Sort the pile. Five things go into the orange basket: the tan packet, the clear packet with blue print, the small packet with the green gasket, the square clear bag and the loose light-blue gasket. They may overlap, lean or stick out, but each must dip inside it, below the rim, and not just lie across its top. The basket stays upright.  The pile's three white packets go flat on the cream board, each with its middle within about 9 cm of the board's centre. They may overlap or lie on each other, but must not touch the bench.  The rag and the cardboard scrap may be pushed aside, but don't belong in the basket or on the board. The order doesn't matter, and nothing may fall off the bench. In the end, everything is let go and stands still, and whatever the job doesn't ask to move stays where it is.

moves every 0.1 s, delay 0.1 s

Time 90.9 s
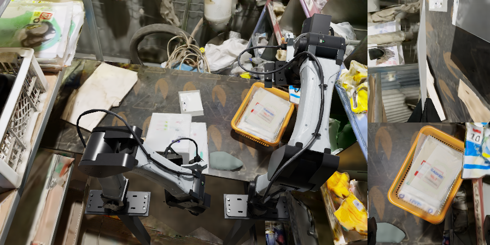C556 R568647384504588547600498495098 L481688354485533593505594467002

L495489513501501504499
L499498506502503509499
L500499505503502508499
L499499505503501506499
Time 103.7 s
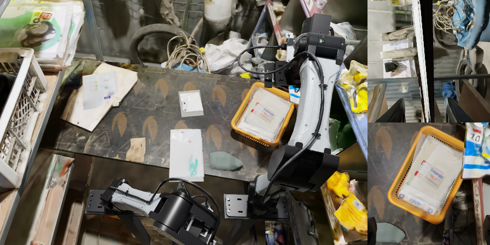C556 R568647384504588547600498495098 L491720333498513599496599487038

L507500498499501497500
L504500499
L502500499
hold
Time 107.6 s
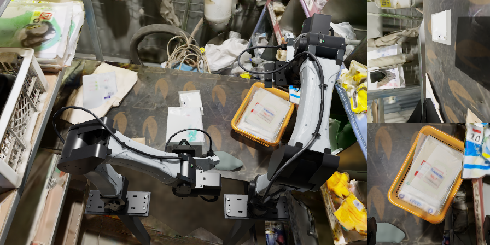C556 R568647384504588547600498495098 L492686359500534594499594466002

L446507537495509526499
L447510538494510522499
L452515537493513519499
L458515537493513513499
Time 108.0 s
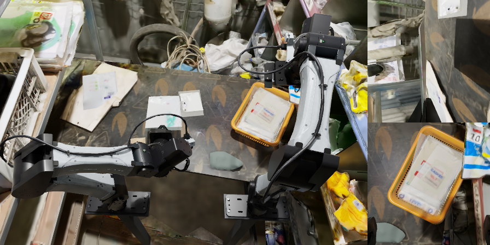C556 R568647384504588547600498495098 L473686374496535594499594465002

L465515536494514507499
L467512537495513502499
L468512538496512500499
L463510540497510499499
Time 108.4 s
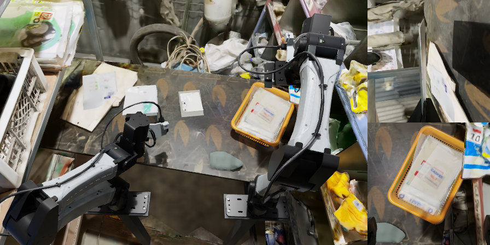C556 R568647384504588547600498495098 L451686389491534594502594466002

L459513543496509499499
L453514544495506499499
L450506547497504498499
L447494552501502498499
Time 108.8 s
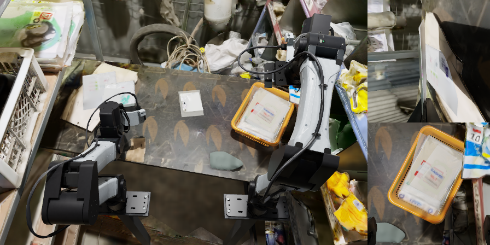C556 R568647384504588547600498495098 L429693402483540590505592461002

L443489555504500499499
L452502548503500499499
L460514540502499499500
L480523526
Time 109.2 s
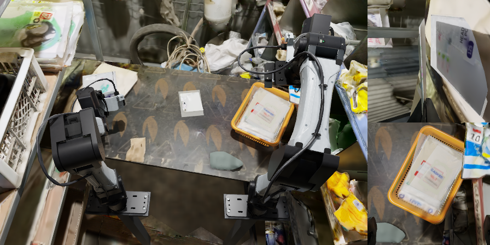C556 R568647384504588547600498495098 L408695417476539589510592462002

L491524517501501499499
L500519514498502499499
L501518512495502498500
L501517512493502498520
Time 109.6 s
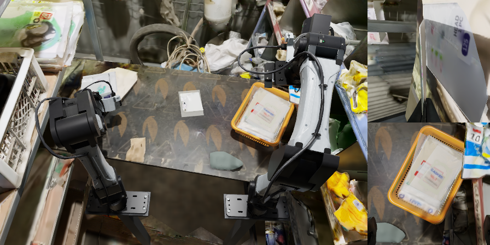C556 R568647384504588547600498495098 L403702421474539588510592462002

L501522511491502497520
L502524510490502497540
L501514515494502498540
L501505515498502499525
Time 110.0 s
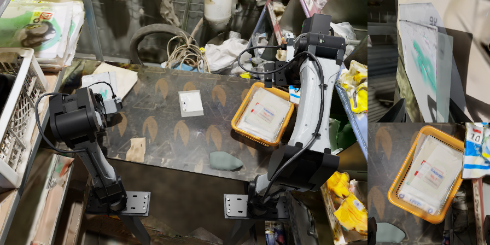C556 R568647384504588547600498495098 L403710421476550583514587452045

L501502512499502499506
L502500510
L502499510
L502498510
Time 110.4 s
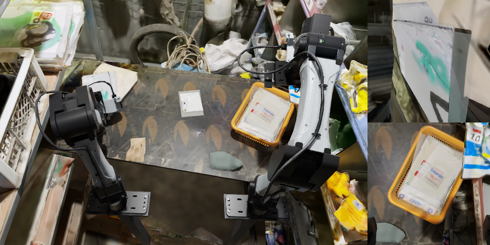C556 R568647384504588547600498495098 L403711422477552582514586450060

L502498510
L502499508
L503500504
L503501502
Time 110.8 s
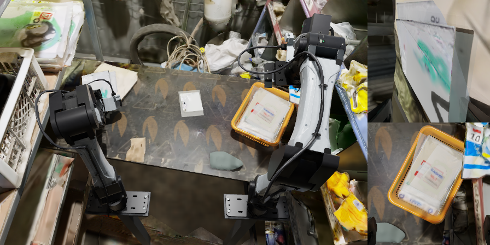C556 R568647384504588547600498495098 L402710424477551583514586451060

L503500502
L503500502
L502500501
hold
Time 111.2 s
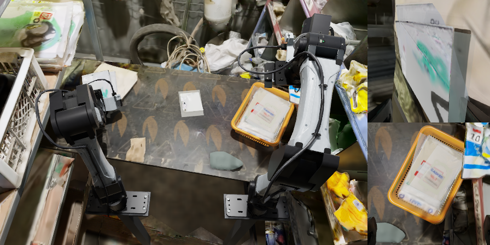C556 R568647384504588547600498495098 L403710424477551583514586450060

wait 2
L504499489
L508498477501501500500
L511497466
L511493461501501501500
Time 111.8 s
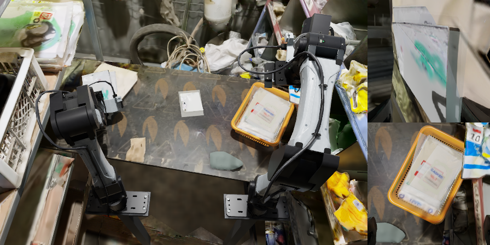C556 R568647384504588547600498495098 L404711421478552582514585450060

L505474468502497499500
L499460474502492497500
L512462485502479489500
L526473493502467480500
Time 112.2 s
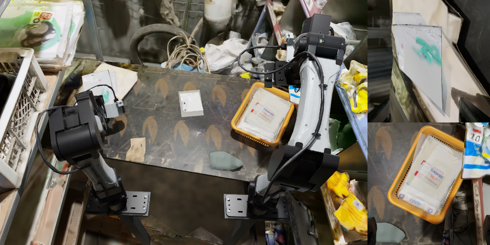C556 R568647384504588547600498495098 L408705412478555581516583447060

L544487505501464474500
L548490511503462473500
L553493515503464472495
L557501516501466471495
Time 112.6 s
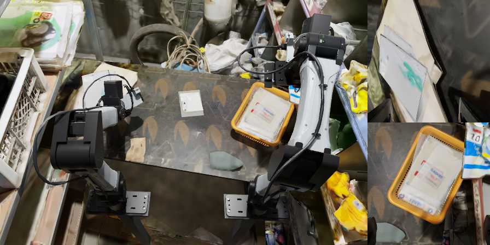C556 R568647384504588547600498495098 L429704413476568569546571446059

L561506515498468470495
L565506516497469470500
L567505517497469470500
L568506516496470471500
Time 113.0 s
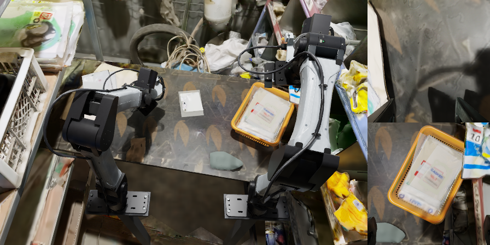C556 R568647384504588547600498495098 L453708417481582554574548453054

L569508515494470471494
L571509514492472470494
L572510513491472471494
L573510512490473472500
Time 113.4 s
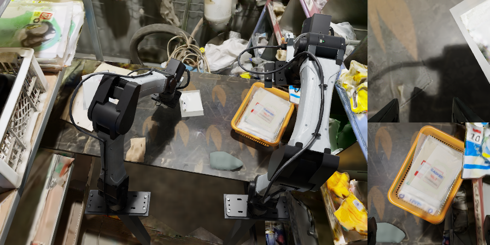C556 R568647384504588547600498495098 L477711421491591541592523469047

L564515511492478477500
L554519510493482481500
L528523506495490491495
L509525504498497498495
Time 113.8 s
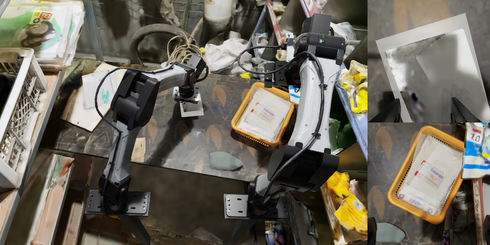C556 R568647384504588547600498495098 L497716425505595532599500485044

L499516503
L497508502
L495506499
L495506499
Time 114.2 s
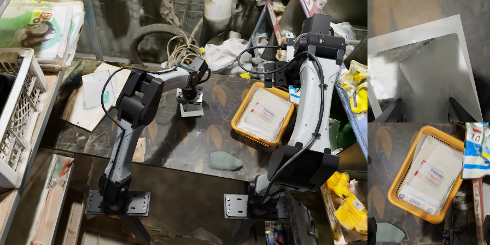C556 R568647384504588547600498495098 L500720426506595531599498487041

L496506499
L495507498
L495506498
L495506498
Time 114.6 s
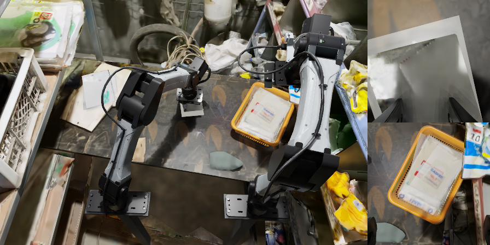C556 R568647384504588547600498495098 L500720426507595532599498486041

L495506497
L495506497
L495506497
L496505497
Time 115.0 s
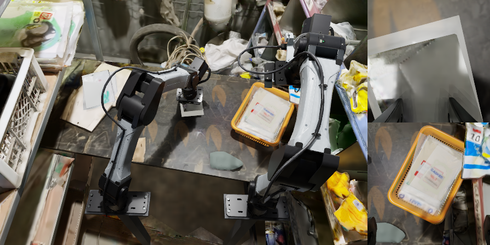C556 R568647384504588547600498495098 L500720426506594532599498486041

L497505496
L496505482499507502500
L495505469498514502500
L492505457497517502500
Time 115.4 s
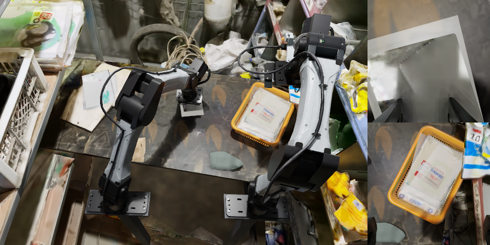C556 R568647384504588547600498495098 L499720425507593535599498484041

L494504451496519501500
L497504447495520501500
L499504446495520500500
L500504447495521499500
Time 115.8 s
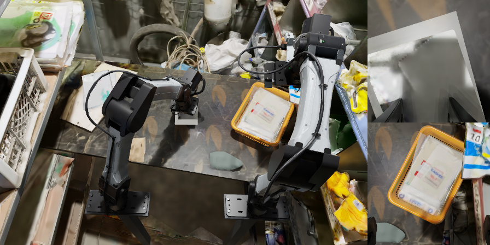C556 R568647384504588547600498495098 L494720413509593535595502470041

L501504446495521499500
L501504446495521499500
L501503446495521499500
L500503446495521499500
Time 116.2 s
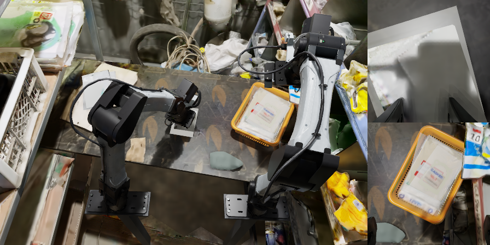C556 R568647384504588547600498495098 L492720399515593533589502454041

L500503447495521499500
L499503447496520499500
L499503447496520499500
L498503447496520499500
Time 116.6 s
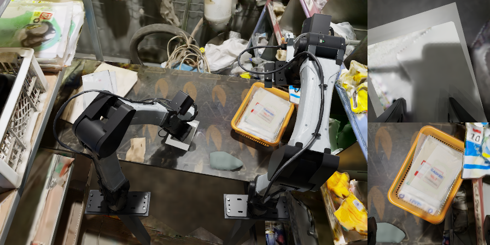C556 R568647384504588547600498495098 L490720385520593530579503439041

L498503448495520499500
L497503448495520499500
L497503448496519499500
L496503447496519499500
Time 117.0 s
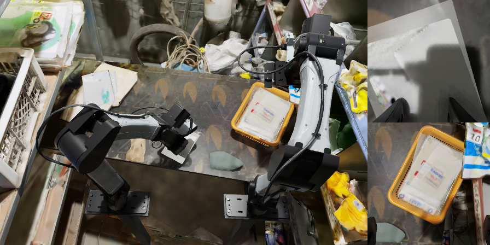C556 R568647384504588547600498495098 L488720371524593526568503426041

L495503446495519500500
L495503446495519500500
L495503446494519499500
L494491465502511493500
